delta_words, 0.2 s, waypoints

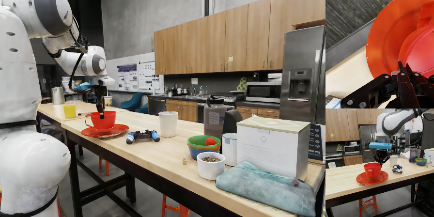R -320 181 975, -3 99 11, -17 -11 98, 3. Camera 294, -1 15 99, 100 4 0

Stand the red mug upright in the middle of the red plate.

R down 1 away 9 cw 1 tipright 1 close 3
